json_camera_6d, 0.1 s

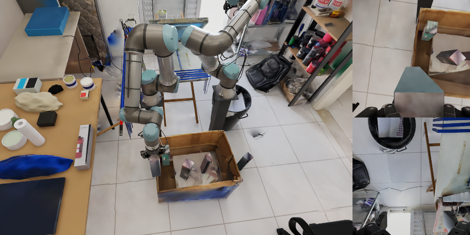R 395 -745 1442, -4 16 99, -100 8 -5, 88. L -133 237 1211, -4 56 83, 97 -19 17, 55. Camera 1119, 0 -61 -79
{"right": {"position": [0.395, -0.745, 1.442], "rotation": [0.082, 0.985, -0.153, -0.996, 0.075, -0.051], "gripper": 0.088}, "left": {"position": [-0.133, 0.237, 1.211], "rotation": [-0.255, -0.804, 0.538, 0.966, -0.191, 0.172], "gripper": 0.055}}

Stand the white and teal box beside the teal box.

{"right": {"position": [0.395, -0.745, 1.442], "rotation": [0.082, 0.985, -0.153, -0.996, 0.076, -0.051], "gripper": 0.088}, "left": {"position": [-0.074, 0.229, 1.275], "rotation": [-0.221, -0.816, 0.535, 0.975, -0.163, 0.153], "gripper": 0.016}}
